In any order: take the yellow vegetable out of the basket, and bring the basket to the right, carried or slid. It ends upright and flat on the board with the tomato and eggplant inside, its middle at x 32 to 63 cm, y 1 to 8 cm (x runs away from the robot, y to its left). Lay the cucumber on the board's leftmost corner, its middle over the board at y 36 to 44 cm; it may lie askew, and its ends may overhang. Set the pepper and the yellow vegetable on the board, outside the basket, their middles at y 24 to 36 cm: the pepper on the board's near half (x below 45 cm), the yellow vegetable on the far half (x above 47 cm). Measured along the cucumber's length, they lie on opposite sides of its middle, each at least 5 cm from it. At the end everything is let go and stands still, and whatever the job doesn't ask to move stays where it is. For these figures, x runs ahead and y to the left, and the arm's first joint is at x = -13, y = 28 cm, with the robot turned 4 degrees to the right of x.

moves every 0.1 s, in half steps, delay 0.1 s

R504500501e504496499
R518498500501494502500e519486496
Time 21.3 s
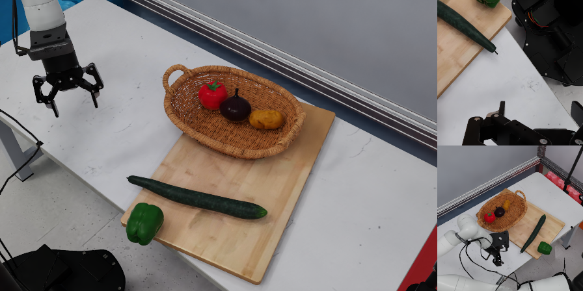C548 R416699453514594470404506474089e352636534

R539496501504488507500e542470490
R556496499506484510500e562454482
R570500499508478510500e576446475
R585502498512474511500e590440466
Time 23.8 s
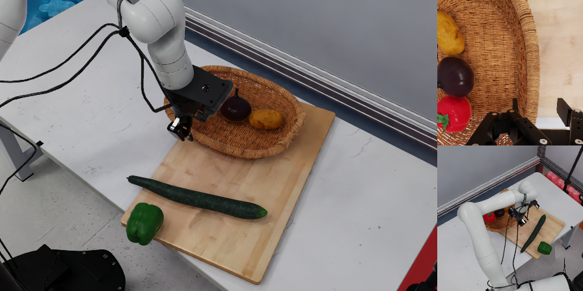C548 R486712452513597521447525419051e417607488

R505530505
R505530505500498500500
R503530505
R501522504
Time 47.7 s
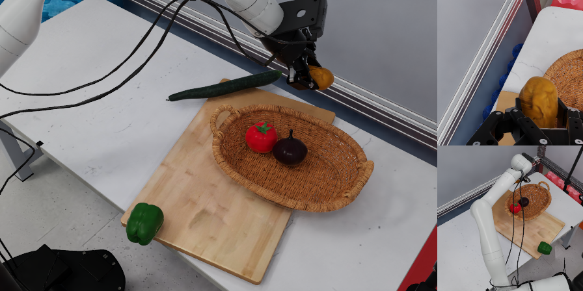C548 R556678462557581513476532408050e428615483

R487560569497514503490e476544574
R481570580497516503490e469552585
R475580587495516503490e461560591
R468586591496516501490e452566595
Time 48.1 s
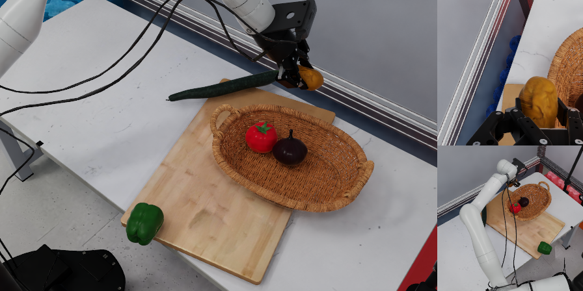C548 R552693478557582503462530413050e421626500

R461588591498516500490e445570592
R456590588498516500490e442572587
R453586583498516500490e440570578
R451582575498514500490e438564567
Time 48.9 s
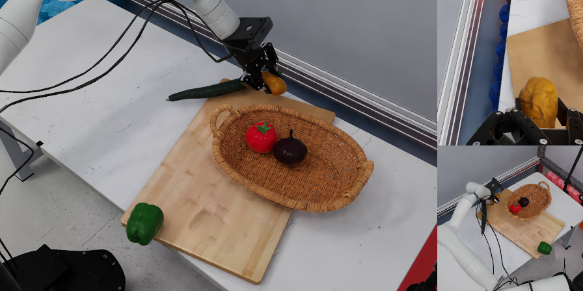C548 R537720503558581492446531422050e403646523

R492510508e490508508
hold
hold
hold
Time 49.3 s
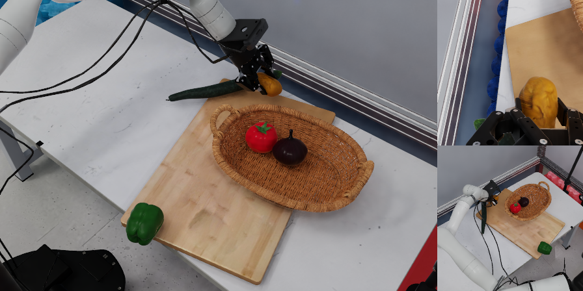C548 R536721503558581491446531422050e401649525

hold
R501510496
R500522492
R501530488
R499530487
R499528485
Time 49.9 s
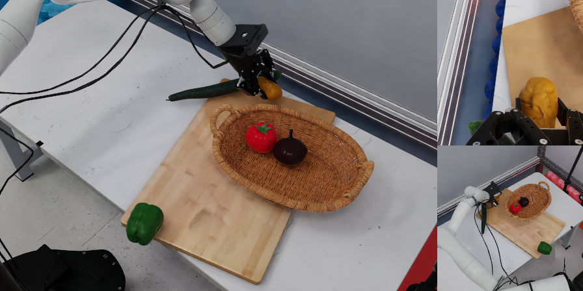C548 R537726502558581492446531422050e401650525

R501530486
R501528488502500499490
R500520490
R498514491
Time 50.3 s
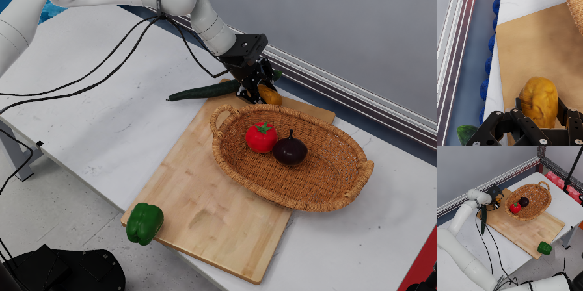C548 R537730499559581492446532422050e402651525

R500506500500500500520
R500504500500500502520
R500502502500500500517
hold
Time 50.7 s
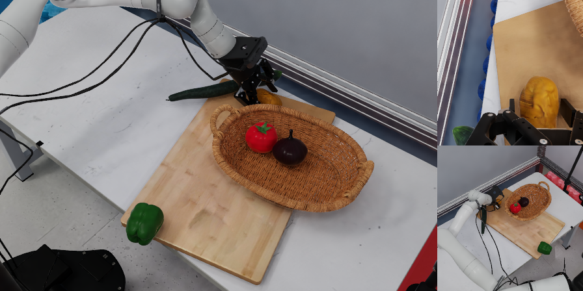C548 R537731499559581492446532422069e402652525

hold
hold
hold
R492488500
R483476502
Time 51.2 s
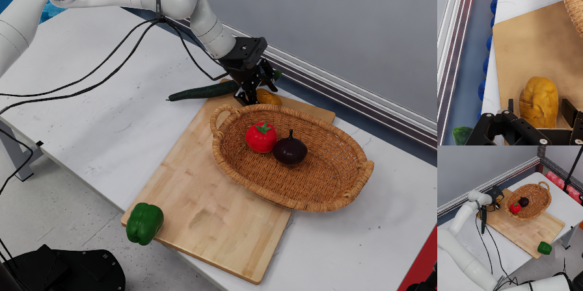C548 R536731499558581492446532422069e400651526

R459440507
R440412510
R444398484501514504521
R452402451502528509521
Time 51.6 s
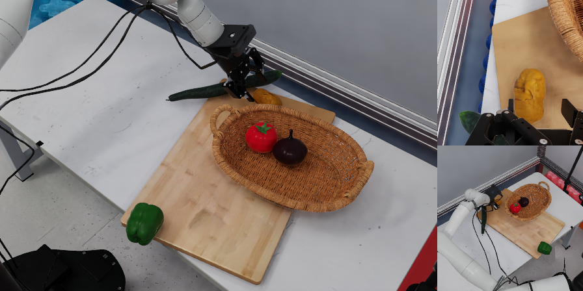C548 R525718498556582490441531425076e395645527

R459404432502534509513
R459406430502534509500
R461408433502532509500
R459408430503534511500
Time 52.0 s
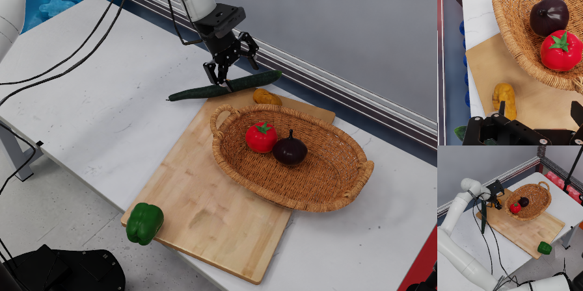C548 R516700484546586478423526442089e396636524

R479444458502520507500
R500478484
hold
hold
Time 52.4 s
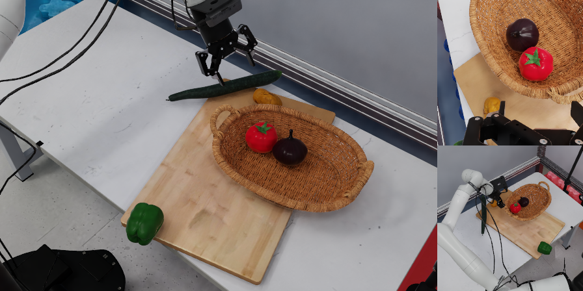C548 R513693479541588475417525450089e400631520

hold
R495504476500506500500e505498497
R482516413501520504500e520494486
R456532335504538509500e544488470
R421550275505556514500e563484454
R381564253506566518500e572482441
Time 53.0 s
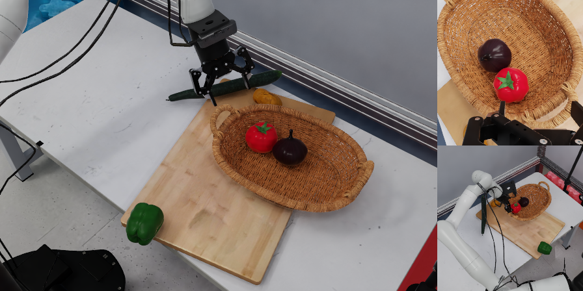C548 R504699450529590468406520472089e406629515

R347572265507568522500e576482434
R326572295507566522500e572484431
R326566342507558520500e563488437
R351550394506546518500e548492448
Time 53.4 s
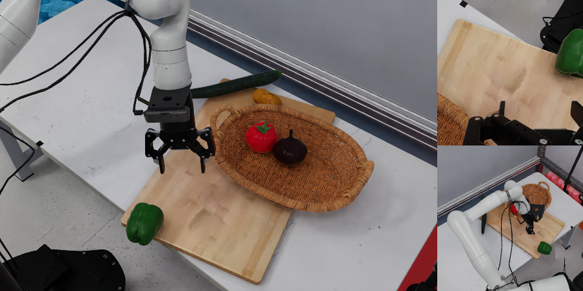C548 R466714406496594466402504521089e419626503

R406530440503528511500e531496466
R462512476503510505500e514498485
R491502494
hold
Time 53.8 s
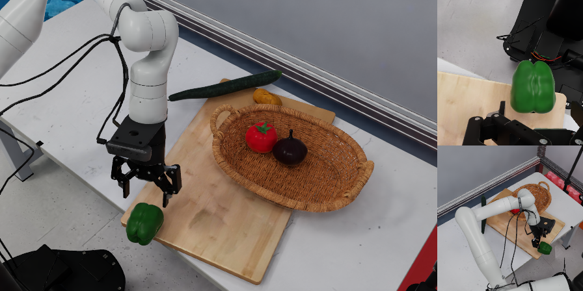C548 R458717401490594468404500529089e424626499

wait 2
R499510496
R498522491
R497530489
R496530491500502500500
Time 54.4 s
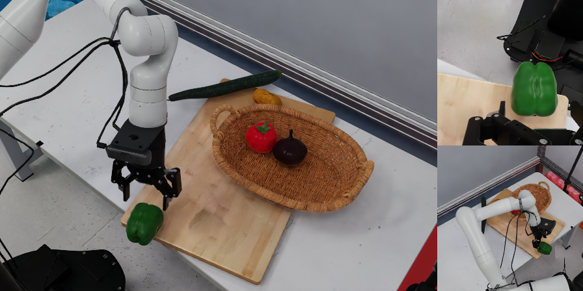C548 R458720400491594468404500528089e424627498

R494530490
R495518495
R496518493
R498524491
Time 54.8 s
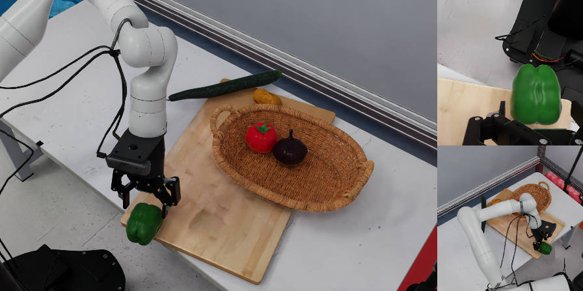C548 R458725398491594468404500529089e426630498

R494530490498502501500
R494530490
R496530491
R497518495
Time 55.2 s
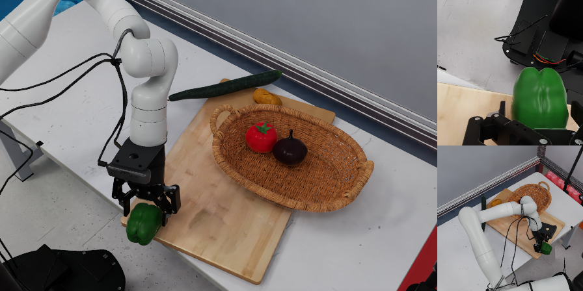C548 R457730396490594467405500530089e428632498

R497510497
R499508498
R499508498502502500460
R498504500502502500460
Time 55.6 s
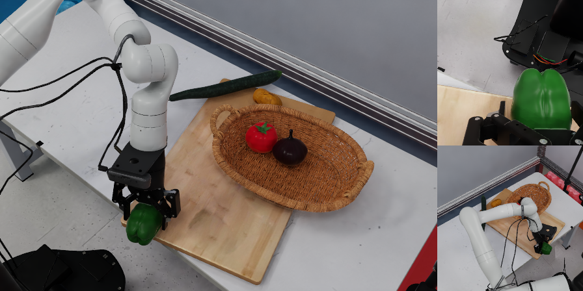C548 R457731396490594467405500530077e428633497

R500502500500500500460
R498502500500500500460
R498502500500500500460
R498502500500500500460
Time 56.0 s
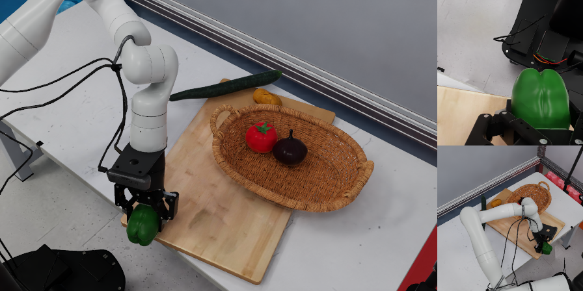C548 R457731396490594468405500530073e428632497

R498488500
R500472502
R502428500
R502394500
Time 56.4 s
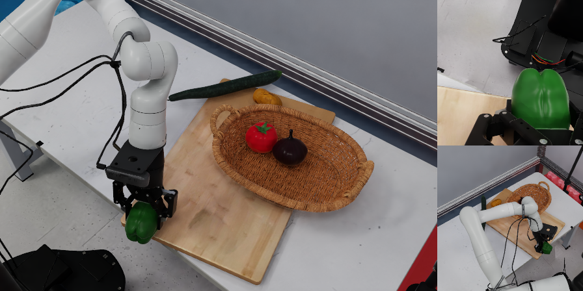C548 R456722396489594468405499530073e426627496

R506380499
R506380501
R504380499
R502380499
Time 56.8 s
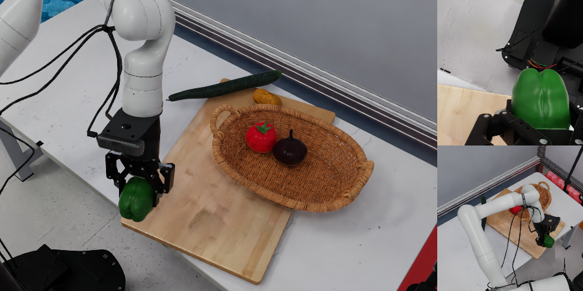C548 R456701396489594467405499530073e423618493

R502428499e476450480
R502476499e486472490
hold
hold
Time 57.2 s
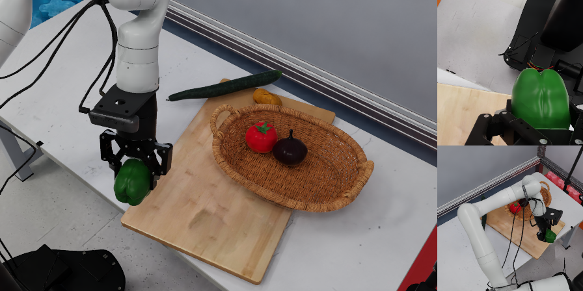C548 R456692396490594468405500530073e420611491

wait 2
R510500509e499502504
R534496531499496498490e497508514
R564494565497488495490e491518529
R586494603497484495490e486526542
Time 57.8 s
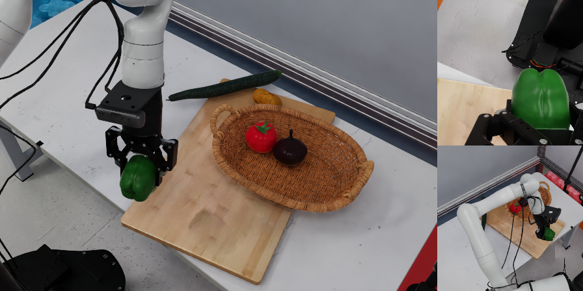C548 R466691405493594467404503527073e418614495

R596498637497480497490e482534547
R594506663499478498490e479538551
R582516687500476500490e477542554
R561524698500474502490e473544553
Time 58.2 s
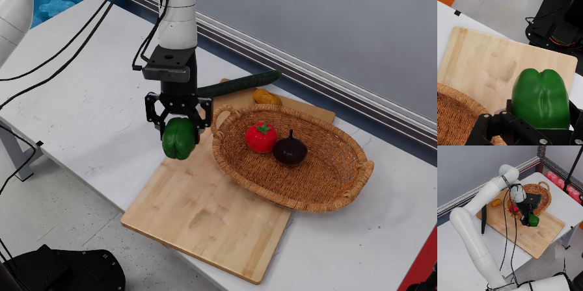C548 R482692434499594466401505515073e415620503

R537534696499474504490e471542553
R515536685499476506490e472540547
R499536658501480506490e476534538
R490530619501484506490e481526528
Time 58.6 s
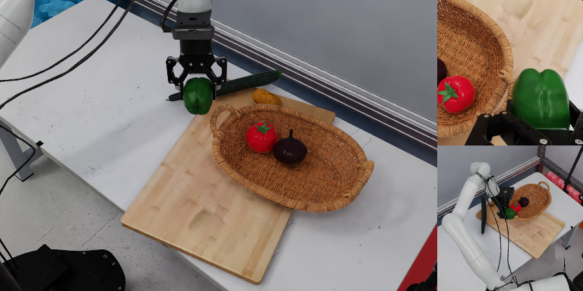C548 R487698471502594467400502500073e410626511

R491518570499490504490e487516518
R495508530e494508509
R498502508
hold
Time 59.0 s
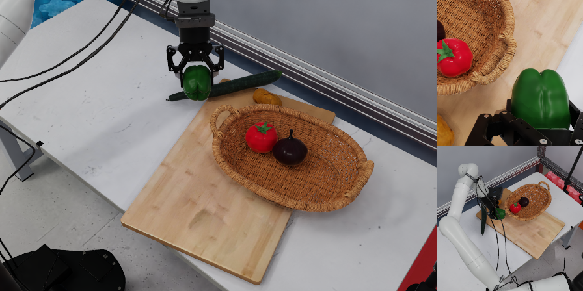C548 R486700480502594466400500495073e408629514

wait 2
R499514498
R499524496
R499530496
R499530496
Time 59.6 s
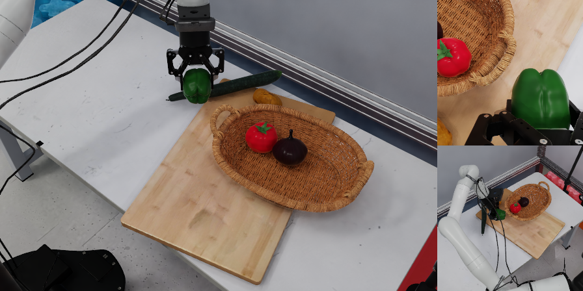C548 R486705479502594466400500495073e408631515

R499532496
R499532496e495502505
R499526498e495498503
R499524498
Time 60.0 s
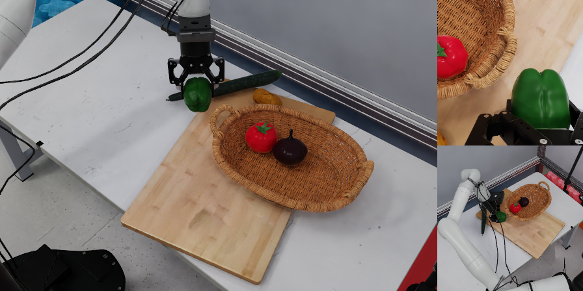C548 R486710478501594466400500495073e407633516

R499526496
R497530495
R499532498
R499530498
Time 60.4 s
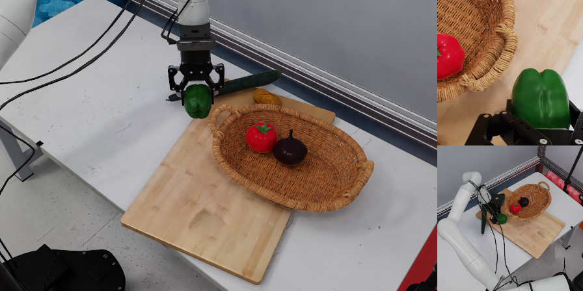C548 R486715477502594466400500496073e406634517

R499530496
R499526496
R497528495
R497530497
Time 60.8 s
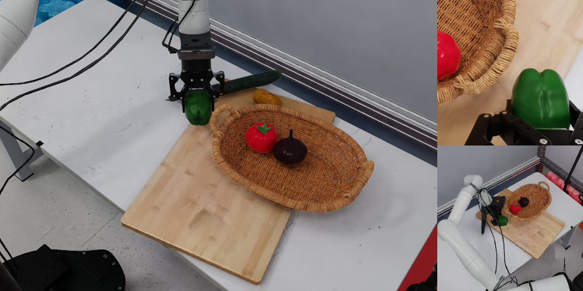C548 R486721476502594466400500495073e406637518

R499532498
R499530496
R499530496
R497530495
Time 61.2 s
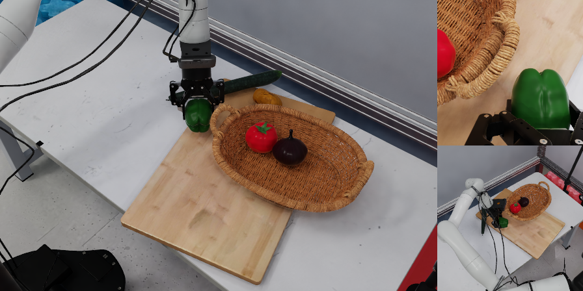C548 R486727475502594466400500496073e406640519

R497528495
R499520498
R500512500
R500506500500500500517
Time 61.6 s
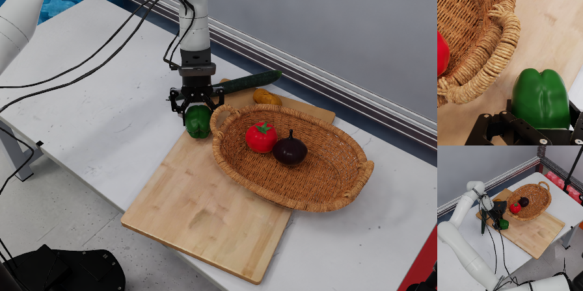C548 R486731474502594466400500495074e406641520

R498504500500500500517
R498502500500500500514
hold
hold
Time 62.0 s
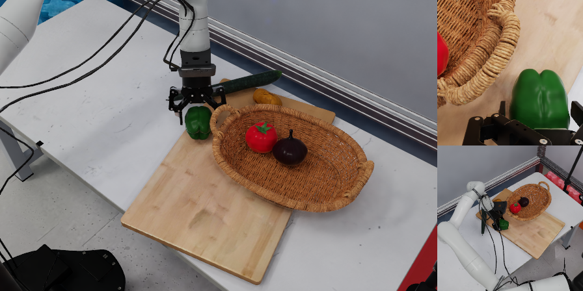C548 R486731474502594466400500496089e406641520

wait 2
R501486506
R499472512
R501434523
R501406531
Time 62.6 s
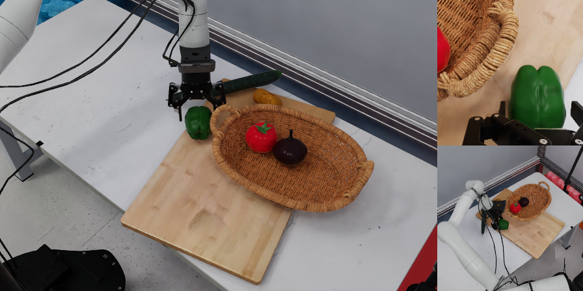C548 R485726477501594466400499496089e406639519

R506390536
R504390534
R504392534
R504392534
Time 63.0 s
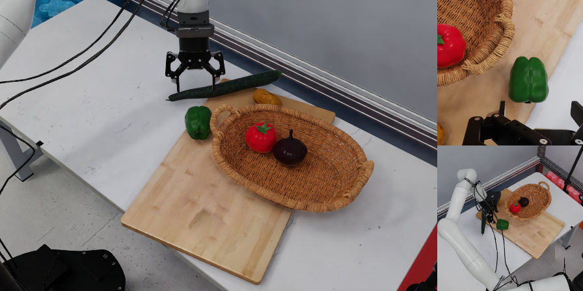C548 R485704485501594466400500496089e407631515

R504434517
R504476501e506480485
R501498496e502490492
hold
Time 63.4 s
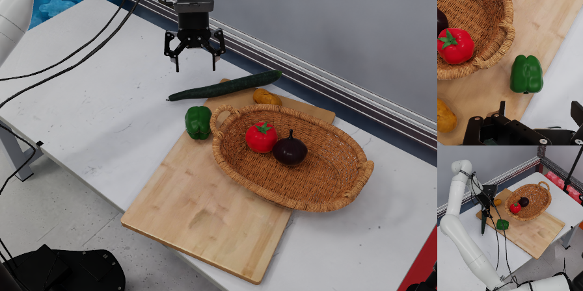C548 R485696487502594466400500495089e408626512

hold
hold
hold
hold
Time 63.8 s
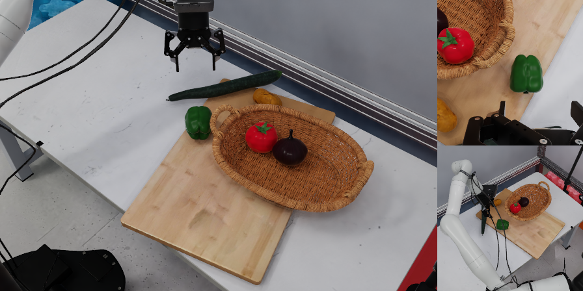C548 R485696487502594466400500495089e408625512

hold
hold
hold
hold
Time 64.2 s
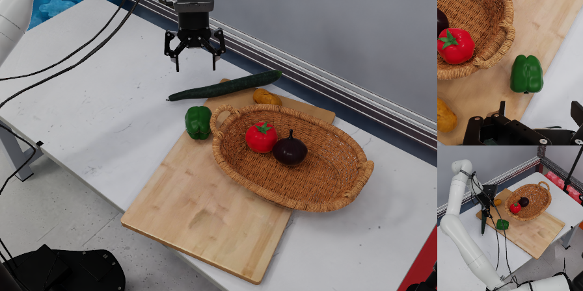C548 R485696487502594466400500495089e408625512

hold
hold
hold
hold
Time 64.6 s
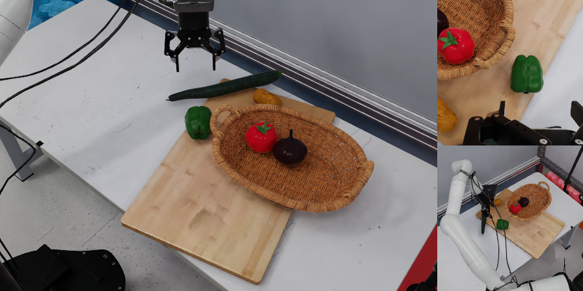C548 R485696487502594466400500495089e408625512

done
